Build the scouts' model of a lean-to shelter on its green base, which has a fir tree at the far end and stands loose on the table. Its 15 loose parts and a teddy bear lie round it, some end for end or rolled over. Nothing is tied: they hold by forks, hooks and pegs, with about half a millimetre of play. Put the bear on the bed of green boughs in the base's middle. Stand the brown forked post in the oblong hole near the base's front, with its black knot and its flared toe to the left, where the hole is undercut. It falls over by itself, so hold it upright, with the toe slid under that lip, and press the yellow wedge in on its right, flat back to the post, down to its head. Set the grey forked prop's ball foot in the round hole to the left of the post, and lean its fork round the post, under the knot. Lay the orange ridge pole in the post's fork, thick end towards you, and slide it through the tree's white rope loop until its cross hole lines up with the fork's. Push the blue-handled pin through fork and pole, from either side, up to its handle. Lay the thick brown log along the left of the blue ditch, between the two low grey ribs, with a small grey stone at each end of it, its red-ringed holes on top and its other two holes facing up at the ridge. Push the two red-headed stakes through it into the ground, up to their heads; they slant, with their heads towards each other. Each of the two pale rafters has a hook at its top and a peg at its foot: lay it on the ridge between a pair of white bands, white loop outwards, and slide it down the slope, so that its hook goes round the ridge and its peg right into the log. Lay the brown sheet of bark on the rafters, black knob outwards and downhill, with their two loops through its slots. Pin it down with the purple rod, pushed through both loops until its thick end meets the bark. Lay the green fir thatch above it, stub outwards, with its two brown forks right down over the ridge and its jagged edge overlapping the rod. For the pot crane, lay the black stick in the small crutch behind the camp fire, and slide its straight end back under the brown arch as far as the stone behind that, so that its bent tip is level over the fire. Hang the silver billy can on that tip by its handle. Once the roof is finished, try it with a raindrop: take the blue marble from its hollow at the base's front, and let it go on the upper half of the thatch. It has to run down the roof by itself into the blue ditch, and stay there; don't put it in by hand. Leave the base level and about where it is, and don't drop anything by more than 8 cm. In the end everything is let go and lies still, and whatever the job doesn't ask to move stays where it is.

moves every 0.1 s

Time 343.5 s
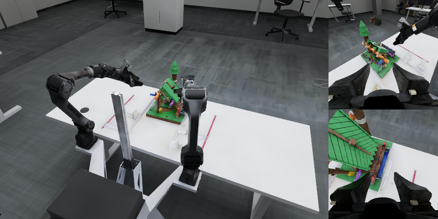C538 R535690522507583555600496493059 L464664521576553537543501410059

R499498499
R499498499
R499498499
hold
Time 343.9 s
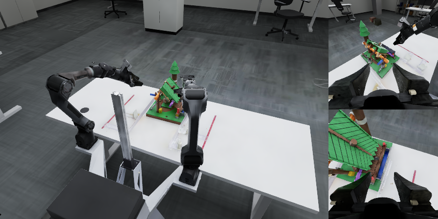C538 R535690522507583555600496493059 L464664521576553537543501410059

hold
hold
hold
hold
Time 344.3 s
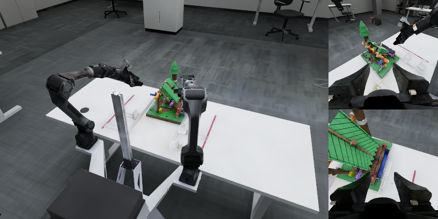C538 R535690522507583556600496493059 L464664521576553537543501410059

hold
hold
hold
hold
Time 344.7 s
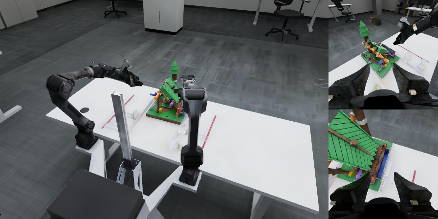C538 R535690522507583556600496493059 L464664521576553537543501410059

hold
hold
hold
hold
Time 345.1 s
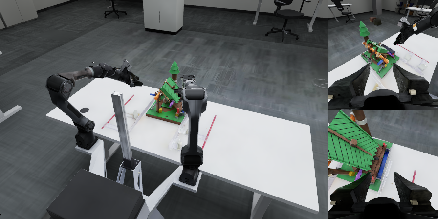C538 R535690522507583556600496493059 L464664521576553537543501410059

done
